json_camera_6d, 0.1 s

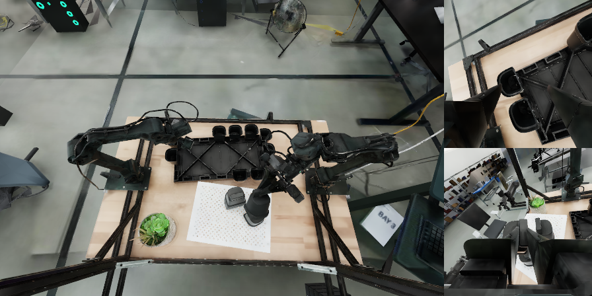R 123 131 562, -74 64 17, -31 -57 76, 11. L -220 -49 894, 3 -3 100, 91 41 -1, 79. Camera 941, 0 -43 -90
{"right": {"position": [0.123, 0.131, 0.562], "rotation": [-0.590, -0.512, -0.624, -0.313, -0.568, 0.761], "gripper": 0.011}, "left": {"position": [-0.220, -0.049, 0.894], "rotation": [0.410, -0.911, -0.042, 0.912, 0.410, -0.012], "gripper": 0.079}}

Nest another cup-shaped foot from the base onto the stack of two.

{"right": {"position": [0.126, 0.167, 0.572], "rotation": [-0.613, -0.260, -0.746, -0.386, -0.725, 0.570], "gripper": 0.000}, "left": {"position": [-0.246, -0.055, 0.920], "rotation": [0.161, -0.970, 0.184, 0.987, 0.160, -0.022], "gripper": 0.079}}
